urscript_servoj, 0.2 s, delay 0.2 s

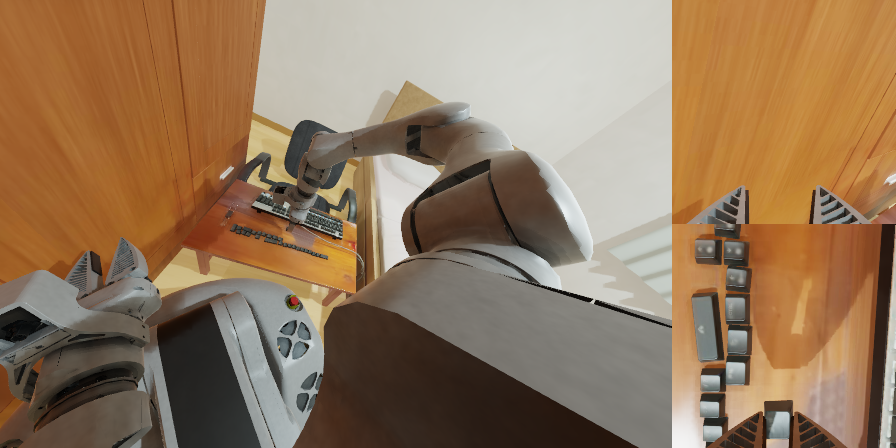R joints 61 -63 -145 -108 75 -52 3, 426 -385 68, 10 -8 -99, 75 -65 13, 14. L joints 122 -3 40 -155 15 14 18, 341 67 286, 93 -2 -36, 10 -95 30, 35. Base. Head -43 54. Camera 43 -22 687, 37 -64 -67, -56 -73 39
servoj([1.0633, -1.1007, -2.5316, -1.8860, 1.3059, -0.9073, 0.0558]) # right
rq_move(226) # right
servoj([2.1282, -0.0461, 0.6944, -2.7046, 0.2606, 0.2424, 0.3187]) # left
rq_move(181) # left
set_base([0.000, 0.000, 0.0000])
set_head([-0.7557, 0.9505])

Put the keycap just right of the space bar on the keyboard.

servoj([1.1790, -1.0907, -2.5882, -1.7225, 1.1301, -0.8756, 0.3718]) # right
rq_move(233) # right
rq_move(179) # left
set_base([0.000, 0.000, -0.0002])
set_head([-0.7562, 0.9482])
